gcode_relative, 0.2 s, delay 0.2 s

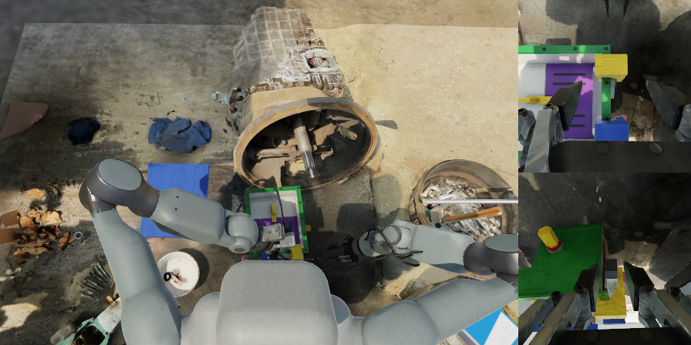R 281 -208 165, -3 61 -79, -100 -4 1, 28. L 277 -58 266, 5 -47 -88, -99 -11 0, 70. Camera 7 17 1583, 38 1 -93, 2 -100 -1

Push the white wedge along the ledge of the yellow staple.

M2
